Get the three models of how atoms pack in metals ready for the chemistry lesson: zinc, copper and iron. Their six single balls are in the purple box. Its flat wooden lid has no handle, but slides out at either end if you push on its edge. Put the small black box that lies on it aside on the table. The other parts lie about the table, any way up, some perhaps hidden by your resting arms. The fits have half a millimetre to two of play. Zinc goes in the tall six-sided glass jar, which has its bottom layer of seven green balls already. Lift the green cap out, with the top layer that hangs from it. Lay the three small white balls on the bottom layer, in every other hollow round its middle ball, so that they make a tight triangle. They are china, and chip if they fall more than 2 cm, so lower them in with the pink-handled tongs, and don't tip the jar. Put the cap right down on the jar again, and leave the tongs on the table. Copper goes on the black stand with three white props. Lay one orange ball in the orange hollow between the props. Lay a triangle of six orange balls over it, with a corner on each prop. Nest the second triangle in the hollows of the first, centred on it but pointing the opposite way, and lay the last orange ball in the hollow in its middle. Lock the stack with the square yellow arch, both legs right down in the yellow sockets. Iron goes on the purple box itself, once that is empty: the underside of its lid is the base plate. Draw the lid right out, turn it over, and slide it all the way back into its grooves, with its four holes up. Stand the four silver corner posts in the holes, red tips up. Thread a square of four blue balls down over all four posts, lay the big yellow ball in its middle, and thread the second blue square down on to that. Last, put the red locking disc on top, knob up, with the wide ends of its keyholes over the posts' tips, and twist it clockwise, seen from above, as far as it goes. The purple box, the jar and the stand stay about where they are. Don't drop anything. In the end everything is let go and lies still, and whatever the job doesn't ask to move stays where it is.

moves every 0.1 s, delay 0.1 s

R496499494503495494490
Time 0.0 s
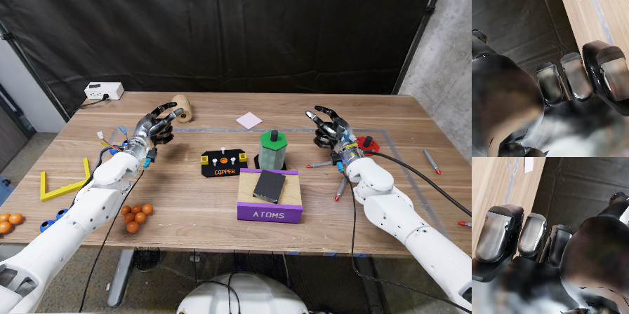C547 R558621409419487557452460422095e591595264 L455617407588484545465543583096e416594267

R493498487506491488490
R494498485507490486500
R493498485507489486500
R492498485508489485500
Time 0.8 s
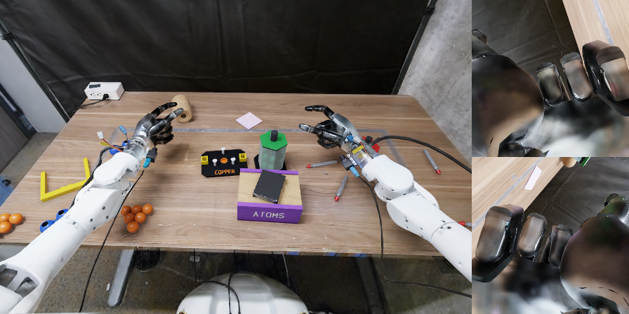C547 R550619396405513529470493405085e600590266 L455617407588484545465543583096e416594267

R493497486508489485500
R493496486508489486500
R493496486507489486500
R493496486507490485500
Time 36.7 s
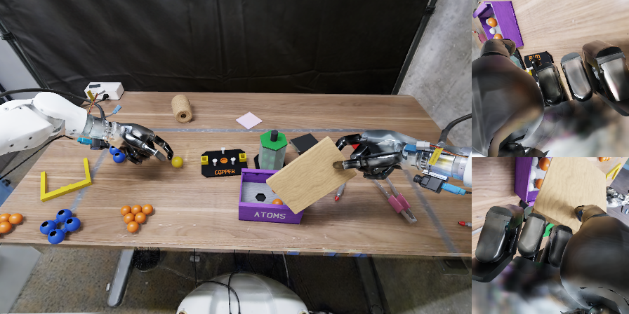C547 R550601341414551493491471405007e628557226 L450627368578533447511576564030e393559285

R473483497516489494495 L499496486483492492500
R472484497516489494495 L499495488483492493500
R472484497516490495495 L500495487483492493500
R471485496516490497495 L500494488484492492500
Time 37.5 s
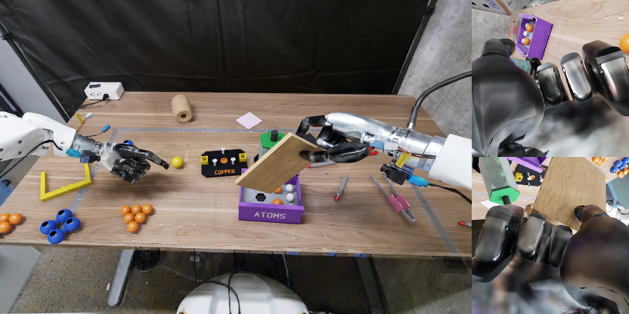C547 R529590339421561499516519403007e628559233 L450622357592491462520595525030e391559282

R472489498518492504495 L500495487483492492500
R472489498518492504495 L501495486483492492500
R472491498517492503495 L501496486484492492500
R471491498517492504495 L500496486484492492500
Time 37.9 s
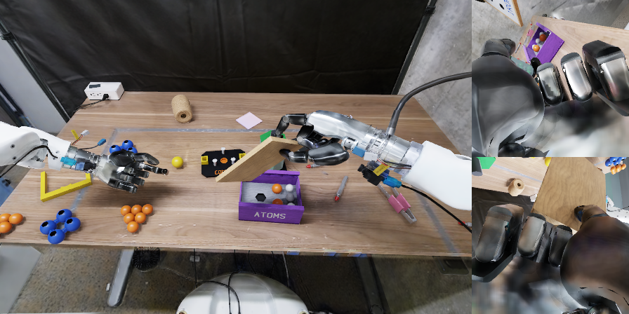C547 R518587338419558506526544414007e626565239 L451619352593472477530595505030e389559279

R470492499517491504495 L500496486483492493500
R470493499518491504495 L501496486483493493500
R470493500518492504495 L502496487483493493500
R470493500517492504495 L503496488483492493500
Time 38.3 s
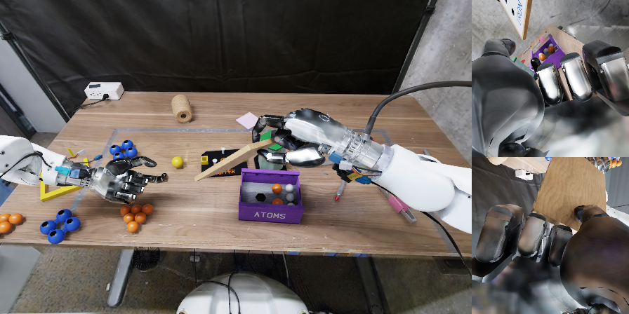C547 R507586337416554510533565432007e619575247 L451617348591459496541590486030e388559275

R470496500517492504495 L509493491485493494500
R471498500518492505495 L515492494488494495500
R482497501510495504495 L511494497494497497500
R485499502508496503495 L503499497
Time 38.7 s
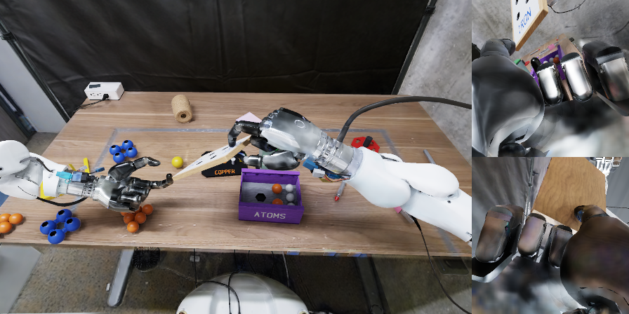C547 R496586336413548512537579450007e611584255 L456613345587452510549584476030e386559272

R485503501511496502495 L499501499
R483504499510495503495
R490500501506497502495
R494502502505497502495
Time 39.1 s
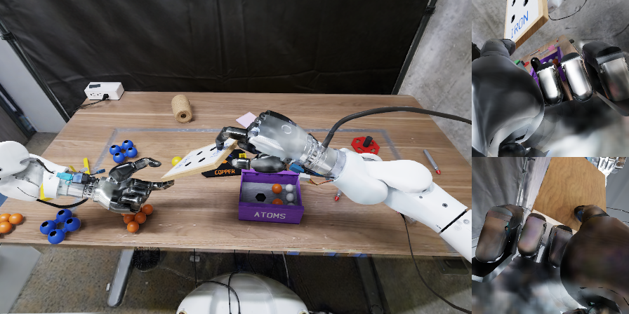C547 R491588336412545513538585463007e606587260 L456614345587452510549584476030e386559271

R495504501506497502495
R495505501505498501495
R495504500505498501495
R496504500505498501495
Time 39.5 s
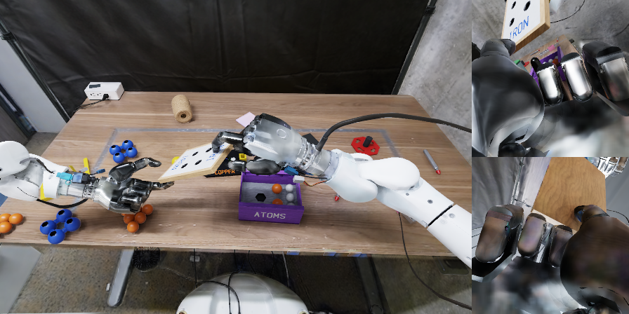C547 R490591336411543514538588472007e603589263 L456614345587453510549584476030e386559271

R496504500504498502495
R496503501504498502495
R497501501
R499499501
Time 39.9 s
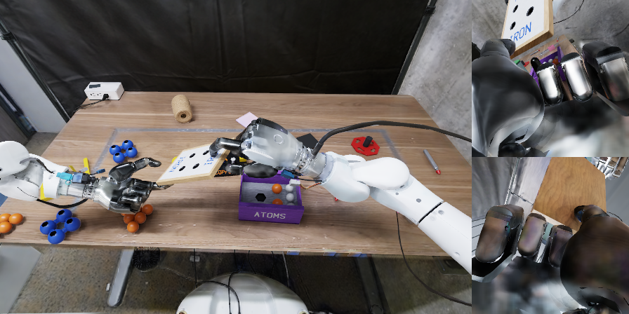C547 R488593336410541514537590477007e601589265 L456614345587453510549584476030e386559271

R500498500
hold
hold
L508498501
L514495502500501500500
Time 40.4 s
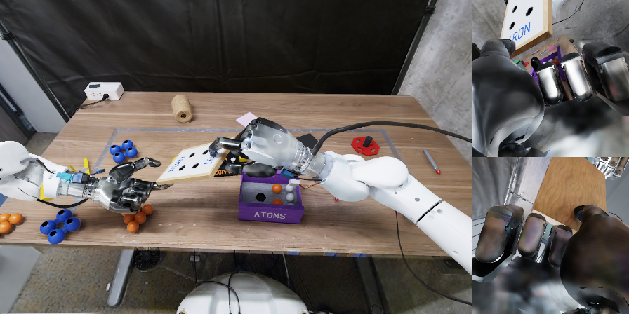C547 R489593336410541514537590477007e601589265 L456614345588453511548584476030e386559272

L513495501
L511495501
L510494501
L510494501
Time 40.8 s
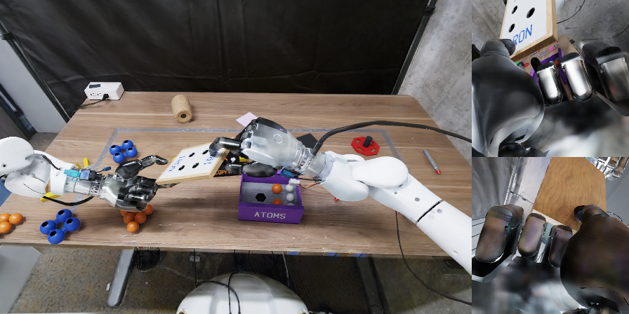C547 R489593336410541514537590477007e601589265 L461611346588453510548584476030e386559272

L508496500
L507497500
L507497500
L507497500
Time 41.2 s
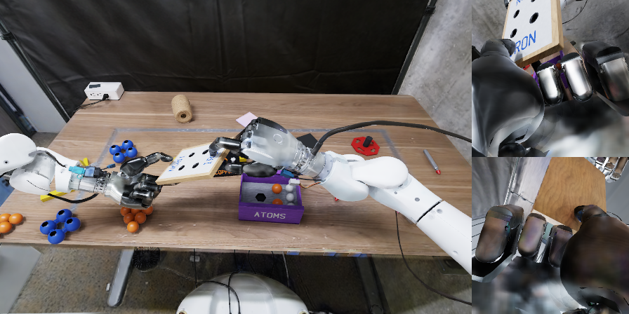C547 R489593336410541514537590477007e601589265 L464610346588453510548584476030e386559272

L505498500
L502499500
L501500500500500500469
L501500500500500500469
